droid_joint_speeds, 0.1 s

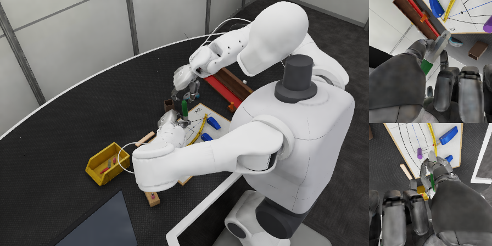R joints 122 -20 -28 96 -72 23 -17, 449 33 252, 4 -12 -99, -85 -53 3, 40, tips -56 -71 198, -51 -120 197, -28 -79 95, -8 -80 88, 11 -87 81. L joints 98 -56 -36 107 -59 -27 -2, 414 59 166, -7 -75 -66, 100 -3 -6, 17, tips -46 86 188, -47 115 190, -26 85 90, -5 87 85, 13 92 75. Camera -201 729 1111, 47 -50 -73, -73 -68 0

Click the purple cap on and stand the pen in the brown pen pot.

[-0.66, 0.27, -0.10, -0.32, -0.01, -0.60, -0.40, 0.56, 0.000, 0.000, 0.000, 0.000, 0.000, 0.000, 0.000, 0.000, 0.000, 0.000, 0.000, 0.000, 0.000, 0.000, 0.000, 0.04, -0.94, -0.33, 0.37, -0.31, -0.14, 0.10, 1.00, 0.000, 0.000, 0.000, 0.000, 0.000, 0.000, 0.000, 0.000, 0.000, 0.000, 0.000, 0.000, 0.000, 0.000, 0.000]
